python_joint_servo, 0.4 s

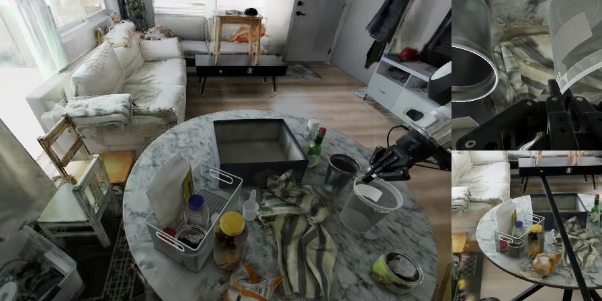R joints -27 -2 -7 -145 49 135 -116, 429 -173 158, 32 41 -85, -70 71 7, 5. Camera 370 431 585, 58 -53 -62, -65 -76 5
arm.servo_j([-0.463, -0.040, -0.126, -2.522, 0.856, 2.355, -2.022])
arm.gripper.move(0.005)

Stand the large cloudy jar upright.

arm.servo_j([-0.465, -0.002, -0.131, -2.543, 0.925, 2.378, -2.117])
arm.gripper.move(0.000)
